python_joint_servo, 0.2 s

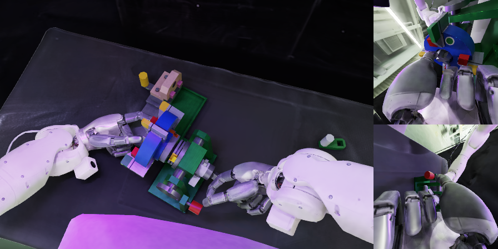R joints 116 -34 -53 106 -4 8 -17, 312 -16 121, -58 69 -43, -48 13 87, 36, tips -47 -71 200, -43 -113 200, -21 -75 99, -2 -79 92, 15 -87 82. L joints 34 -46 33 65 -46 35 32, 422 161 118, -16 -95 26, 81 -27 -52, 41, tips -49 73 199, -48 124 200, -20 75 102, 0 77 96, 19 83 84. Camera 187 3 796, 38 9 -92, 24 -97 0
right.servo_j([2.022, -0.601, -0.919, 1.851, -0.067, 0.135, -0.294])
right.gripper.move(0.036)
right.move_thumb(-0.047, -0.071, 0.200)
right.move_index(-0.043, -0.113, 0.200)
right.move_middle(-0.021, -0.075, 0.099)
right.move_ring(-0.002, -0.079, 0.092)
right.move_little(0.015, -0.087, 0.082)
left.servo_j([0.587, -0.798, 0.570, 1.130, -0.799, 0.620, 0.566])
left.gripper.move(0.041)
left.move_thumb(-0.049, 0.073, 0.199)
left.move_index(-0.048, 0.124, 0.200)
left.move_middle(-0.020, 0.075, 0.102)
left.move_ring(0.000, 0.077, 0.096)
left.move_little(0.019, 0.083, 0.084)

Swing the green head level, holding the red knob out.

right.servo_j([2.033, -0.615, -0.927, 1.862, -0.072, 0.138, -0.293])
right.gripper.move(0.038)
right.move_index(-0.042, -0.113, 0.200)
left.servo_j([0.588, -0.797, 0.569, 1.128, -0.801, 0.620, 0.564])
left.gripper.move(0.000)
left.move_ring(0.000, 0.077, 0.095)
